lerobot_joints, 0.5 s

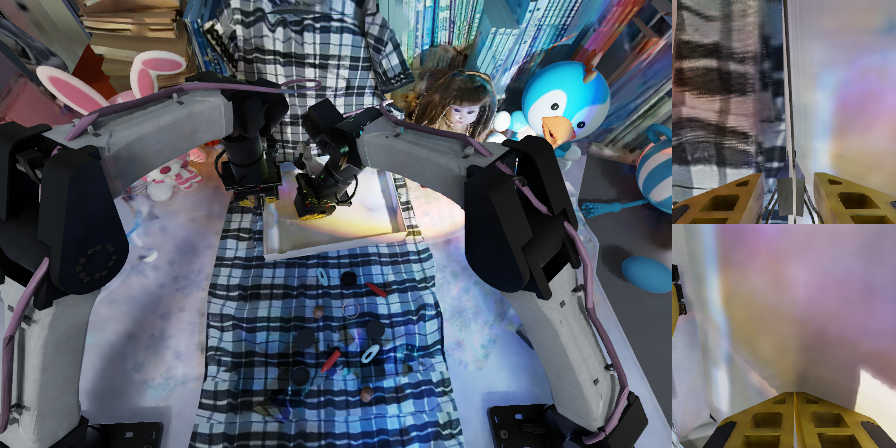R joints 36 145 119 -51 -29 23, 380 39 11, -13 51 -85, 25 -81 -53, 0. L joints -28 138 117 -70 0 -36, 408 126 30, -2 2 -100, 15 -99 -2, 25. Camera 58 -2 574, 47 -4 -88, -4 -100 2
{"right_j1.pos": 36.1, "right_j2.pos": 144.9, "right_j3.pos": 118.5, "right_j4.pos": -50.6, "right_j5.pos": -29.5, "right_j6.pos": 22.7, "right_grip.pos": 0, "left_j1.pos": -28.0, "left_j2.pos": 137.9, "left_j3.pos": 116.5, "left_j4.pos": -69.7, "left_j5.pos": -0.3, "left_j6.pos": -36.3, "left_grip.pos": 27}

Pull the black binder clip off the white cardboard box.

{"right_j1.pos": 36.1, "right_j2.pos": 147.0, "right_j3.pos": 117.7, "right_j4.pos": -52.1, "right_j5.pos": -27.3, "right_j6.pos": 22.7, "right_grip.pos": 0, "left_j1.pos": -27.9, "left_j2.pos": 132.9, "left_j3.pos": 120.5, "left_j4.pos": -71.2, "left_j5.pos": -0.3, "left_j6.pos": -36.3, "left_grip.pos": 15}
